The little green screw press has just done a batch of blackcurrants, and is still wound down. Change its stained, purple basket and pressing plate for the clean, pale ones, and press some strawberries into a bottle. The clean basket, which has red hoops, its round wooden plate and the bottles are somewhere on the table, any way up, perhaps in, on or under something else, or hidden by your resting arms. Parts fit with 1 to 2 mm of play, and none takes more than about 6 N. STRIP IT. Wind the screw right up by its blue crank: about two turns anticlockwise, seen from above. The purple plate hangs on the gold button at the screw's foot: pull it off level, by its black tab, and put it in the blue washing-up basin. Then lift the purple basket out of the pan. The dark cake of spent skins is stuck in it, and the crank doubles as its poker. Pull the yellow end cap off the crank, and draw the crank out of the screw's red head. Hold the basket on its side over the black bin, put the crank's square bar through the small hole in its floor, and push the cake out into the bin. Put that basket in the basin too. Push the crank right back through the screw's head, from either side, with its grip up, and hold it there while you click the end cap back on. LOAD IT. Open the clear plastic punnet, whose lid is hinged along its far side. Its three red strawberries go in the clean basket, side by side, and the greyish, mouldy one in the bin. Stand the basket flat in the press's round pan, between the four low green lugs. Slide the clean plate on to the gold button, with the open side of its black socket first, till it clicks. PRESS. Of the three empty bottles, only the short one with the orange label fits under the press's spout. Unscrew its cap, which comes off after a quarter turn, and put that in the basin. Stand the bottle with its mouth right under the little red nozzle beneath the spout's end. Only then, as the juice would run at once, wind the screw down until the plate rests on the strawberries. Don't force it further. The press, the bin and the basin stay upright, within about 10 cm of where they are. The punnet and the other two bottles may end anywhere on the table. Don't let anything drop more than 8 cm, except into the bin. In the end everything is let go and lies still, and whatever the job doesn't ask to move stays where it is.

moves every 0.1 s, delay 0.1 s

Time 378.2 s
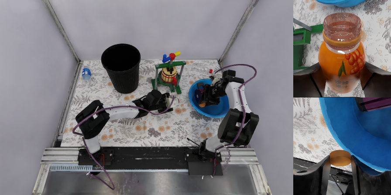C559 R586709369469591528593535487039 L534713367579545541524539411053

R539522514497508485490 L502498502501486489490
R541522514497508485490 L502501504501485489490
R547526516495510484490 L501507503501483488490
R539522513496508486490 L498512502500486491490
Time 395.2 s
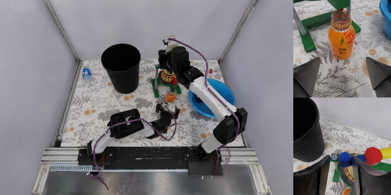C559 R521654408466527590593498536043 L537724372529505596596502471086

R503486505504501502500
R503486504504501502500
R503486504504501502500
R501488503503501502500
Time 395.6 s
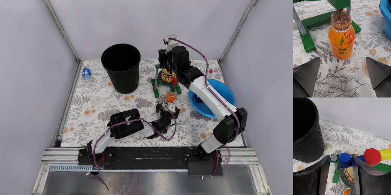C559 R522653409466525591594499535043 L537724372529505596596502471086

R500492502
R500497501
hold
R500503500
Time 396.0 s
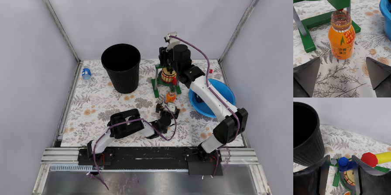C559 R522650410466523591594499535043 L537724372529505596596502471086

R500503500
R501503500
R501502500
R501502499
R501502499
R501502499
R501502500
R501502500500500499460
R501502500500500500460
R501502500500500500470
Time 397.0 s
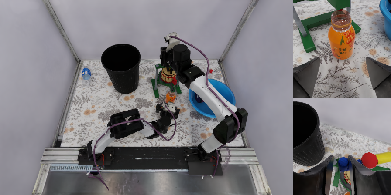C559 R522650410466523591594499535018 L537724372529505596596502471086

R500502499500499500482
R500502499500499500482
R500502499500500500482
R500502499
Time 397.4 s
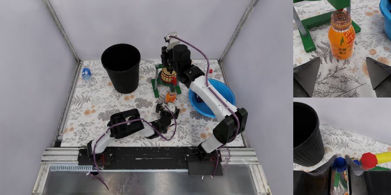C559 R522650410466522591594499535018 L537724372529505596596502471086

R500502499
R500502498
R500502498
R500502498
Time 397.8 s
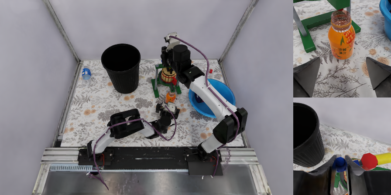C559 R522650410466522592594499535018 L537724372529505596596502471086

R501502498
R500502498
R500502498
R500502498
R501502499
R500502499
R500502499
R500502499
R501502507
R501502516
R501503527
R501503539
R506503546
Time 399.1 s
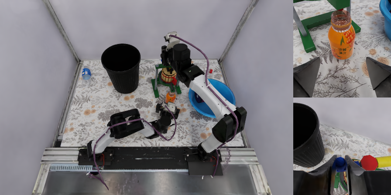C559 R521650414465523591593500536018 L537724372529505596596502471086

R512504547
R521504543
R529505541
R537505535500502498490
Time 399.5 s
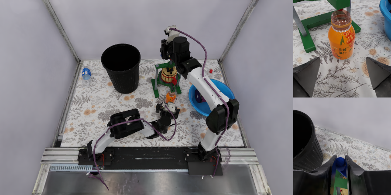C559 R522650424462522590592502538018 L537724372529505596596502471086

R543506531500503497490
R548506522500504496490
R551507513499505495490
R548507500498503495490
